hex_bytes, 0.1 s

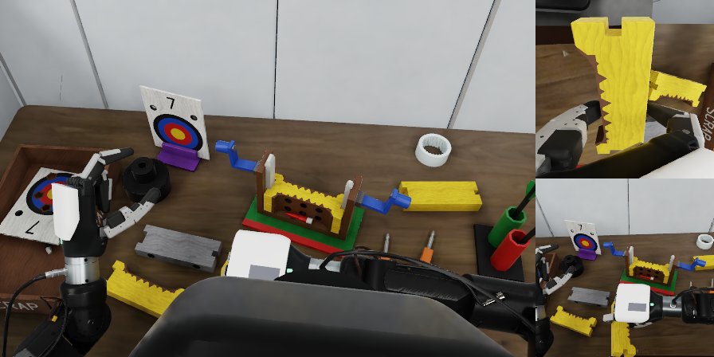R -49 698 306, -39 92 6, -91 -40 9, 43, tips -5 109 185, -5 171 180, -14 122 115, -33 124 111, -52 128 109. L -195 578 454, 81 -12 58, -42 -80 43, 61, tips 10 101 185, 8 180 179, 17 123 114, 36 124 110, 55 128 108. Camera 815, 0 79 61, 100 0 0

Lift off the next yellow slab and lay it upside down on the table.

8207818568857C46E8C378008008008008008008008008008008008008008008008137F68008118177FD5B9800800800800800800800800800800800800800800800
